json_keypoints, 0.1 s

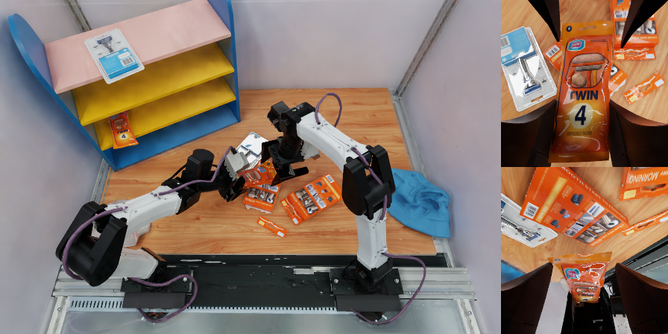R 315 -33 122, -6 16 -98, -94 -35 0, 90. L 276 58 117, 41 -77 -49, -88 -47 -2, 52. Camera -159 2 961, 50 3 -86, 1 -100 -3
{"right": {"points": [322.3, -52.4, 239.7, 366.1, -13.2, 121.5, 263.4, -52.0, 121.6]}, "left": {"points": [226.4, 150.3, 176.0, 244.2, 41.3, 116.9, 307.8, 74.8, 118.0]}}

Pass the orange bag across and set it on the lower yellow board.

{"right": {"points": [313.3, -60.7, 286.9, 361.3, -11.8, 174.1, 269.3, -70.6, 162.9]}, "left": {"points": [207.0, 183.8, 180.1, 265.6, 94.4, 123.2, 289.9, 115.5, 124.2]}}
